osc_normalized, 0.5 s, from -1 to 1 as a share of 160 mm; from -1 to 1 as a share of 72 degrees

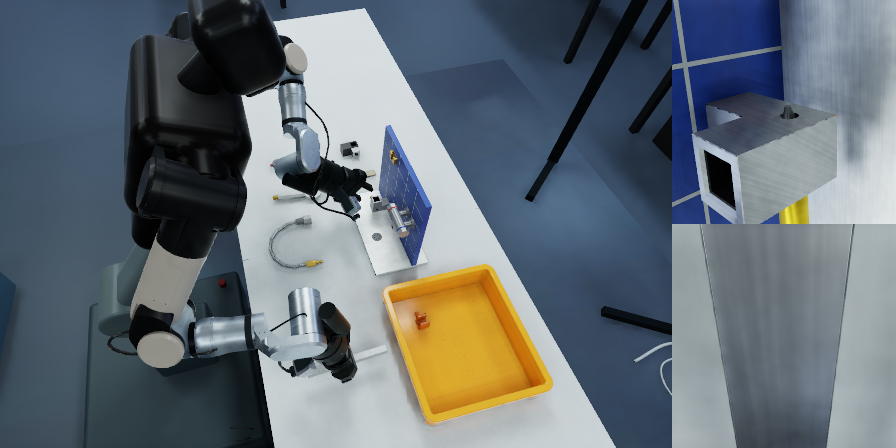R 208 -373 59, 32 -4 -95, -5 100 -6, 16. L 387 87 82, 74 -5 -67, -67 7 -74, 39. Camera 92 -727 1114, 15 57 -81, 97 -26 0

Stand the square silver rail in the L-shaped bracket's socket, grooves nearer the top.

[0.064, 0.469, 0.167, -0.304, -0.002, 0.305, 1.00, -0.007, 0.320, 0.181, 0.056, -0.275, -0.490, -0.47]
